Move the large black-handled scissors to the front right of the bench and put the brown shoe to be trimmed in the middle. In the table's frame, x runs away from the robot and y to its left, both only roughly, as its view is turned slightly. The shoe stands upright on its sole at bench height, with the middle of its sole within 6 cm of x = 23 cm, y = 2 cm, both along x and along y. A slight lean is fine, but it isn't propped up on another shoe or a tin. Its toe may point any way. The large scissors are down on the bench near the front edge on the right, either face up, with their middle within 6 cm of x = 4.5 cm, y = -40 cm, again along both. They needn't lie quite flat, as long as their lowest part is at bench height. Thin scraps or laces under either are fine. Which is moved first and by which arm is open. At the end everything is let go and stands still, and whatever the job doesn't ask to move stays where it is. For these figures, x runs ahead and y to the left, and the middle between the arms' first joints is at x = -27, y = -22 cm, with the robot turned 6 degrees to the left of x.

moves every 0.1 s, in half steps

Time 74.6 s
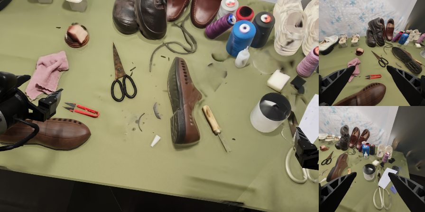C568 R583664306494558581600497510083e550655192 L435671331529564571593498463083e404644210

L554538558479472507500
L574546575473466506492e454508673
L572574586459454512492e503522712
L590600595446444515485e570538740
L597620604436438516489e634538750
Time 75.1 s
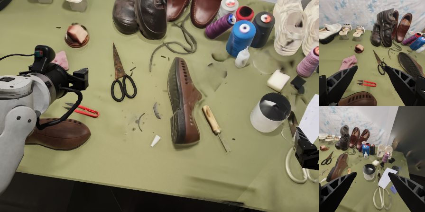C568 R583664306494558581600497510083e550655192 L447679346514573566599492488068e408651236

L605638603429436515486e668522749
L612648598425438514492e685492740
L601640579439452511495e654468695
L576626559457468509500e613454638
L538602535479484507500e558464576
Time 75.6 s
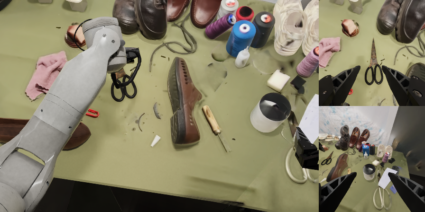C568 R583664306494558581600497510083e550655192 L467708364493593535597498525057e436650273

L511578519493496505500
L504548512
L505528507
L503512506
L502504502
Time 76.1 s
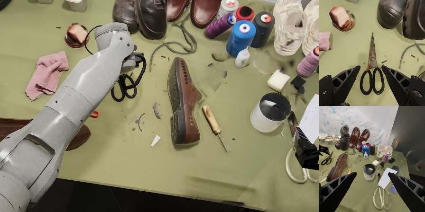C568 R583664306494558581600497510083e550655192 L468718366491594533597501526057e439648277

hold
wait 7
L500510502
L503522504
L503538504
L500544502
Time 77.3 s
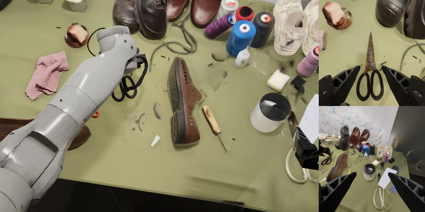C568 R583664306494558581600497510083e550655192 L469723368491594533597500526057e440647279

L498540498
L498534498
L498522498
L498514498
L500506500500498500460
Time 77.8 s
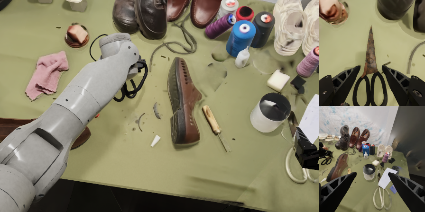C568 R583664306494558581600497510083e550655192 L469729368491594533596500526050e442646280

L500502498500498500460
L498502498500500500460
L498502498500500500467
L498502498500500500467
L498502498500500500467
L498492498
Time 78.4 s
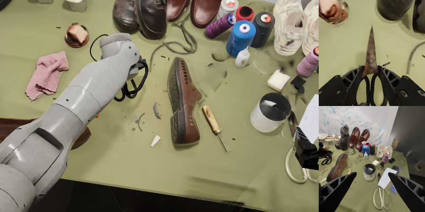C568 R583664306494558581600497510083e550655192 L469729367491594533596500527035e442646280

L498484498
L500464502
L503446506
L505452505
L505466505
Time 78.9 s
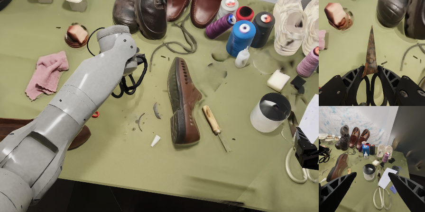C568 R583664306494558581600497510083e550655192 L469720367491594533596500527030e440647278

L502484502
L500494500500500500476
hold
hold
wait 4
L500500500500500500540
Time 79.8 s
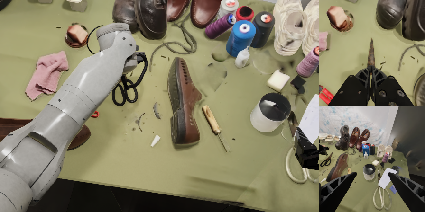C568 R583664306494558581600497510083e550655192 L469719367491594533596500527005e440647278

L500502500500500500540
L500502500500500500540
L500500500500500500526
L500500500500500500513
hold
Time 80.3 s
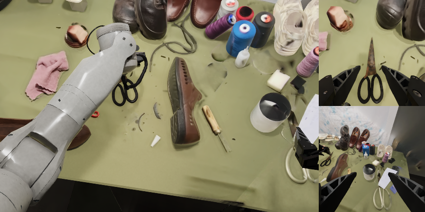C568 R583664306494558581600497510083e550655192 L469719367491594533596500527056e440647278

hold
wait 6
L503508491
L506518485
L507530481500502500500
L507536483
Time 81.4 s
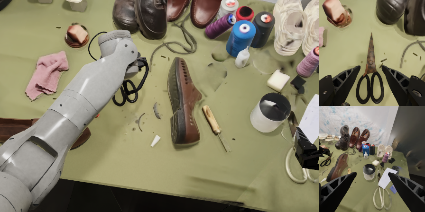C568 R583664306494558581600497510083e550655192 L470723365491594534596500526056e440648277

L504536487
L501532494
L502522498
L500512500
L502504502500502500460
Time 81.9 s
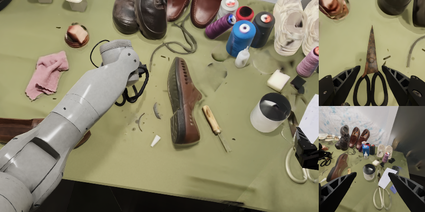C568 R583664306494558581600497510083e550655192 L470729364491594533596500526050e440648276

L502502500500502500460
L502502500500500500460
L502502500500500500467
L500502498500500500466
L500502498500500500466
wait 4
L502492498
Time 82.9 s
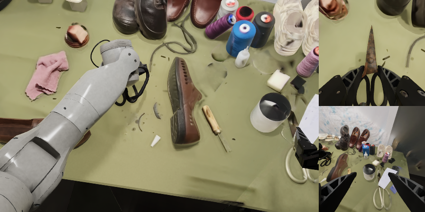C568 R583664306494558581600497510083e550655192 L470729364491594534597500526035e440648276

L502484498
L500464502
L499444508
L504448510
L505462505
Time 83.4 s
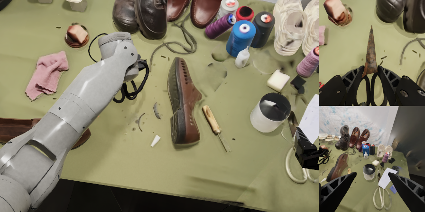C568 R583664306494558581600497510083e550655192 L470721363491594533597500526035e439649275

L501482504
L499490506
L499494504
L499494504
L501494504
L501492506
L501494504
L501496504
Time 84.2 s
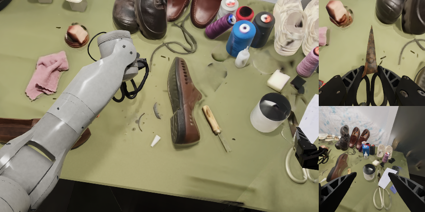C568 R583664306494558581600497510083e550655192 L470719363491594533597500526035e439649275

L500496502
hold
hold
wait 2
L504488497
L507474495
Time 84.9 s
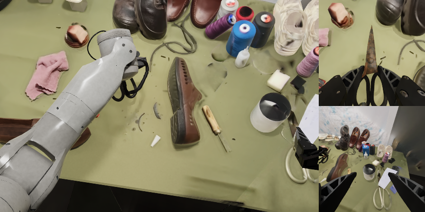C568 R583664306494558581600497510083e550655192 L470718363491594533597500526035e439649275

L520444485500504500490
L531420475500506498490
L559406461502526498490
L573406446502544498490
L591432431502556498490e431476523
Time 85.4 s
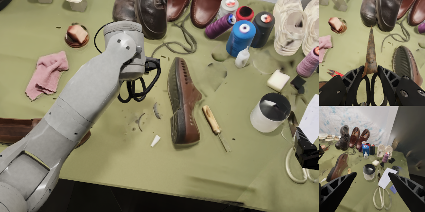C568 R583664306494558581600497510083e550655192 L482698353499594533600499504035e436651272

L588454430504560501490e434468532
L597478420502562502490
L601492418500562500490
L602498413500560498490
L602500411500560498490e501484522
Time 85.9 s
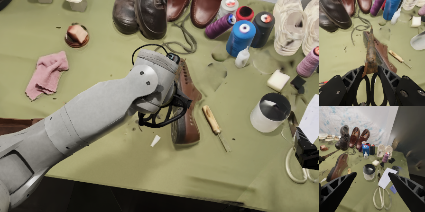C568 R583664306494558581600497510083e550655192 L506694332517594530588500452035e430646277

L602502411500560500490e504470540
L595498419502560502490
L595498419500560500490
L596498416500560500490e536428573
L593504423502560502490
